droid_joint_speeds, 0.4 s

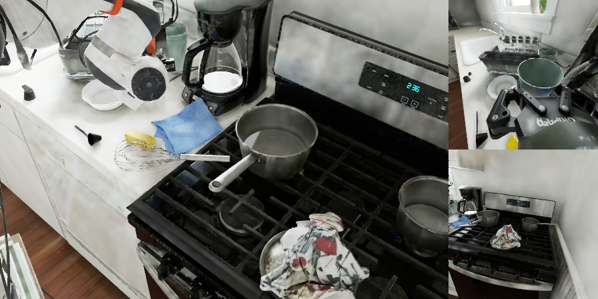R joints 18 7 10 -128 105 144 48, 540 384 163, 33 84 -43, 93 -36 1, 80. Camera 152 -604 839, 39 61 -69, 84 -54 0

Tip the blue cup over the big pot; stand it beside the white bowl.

[0.03, 0.26, 0.01, 0.06, 0.24, -0.03, -0.33, 0.55]
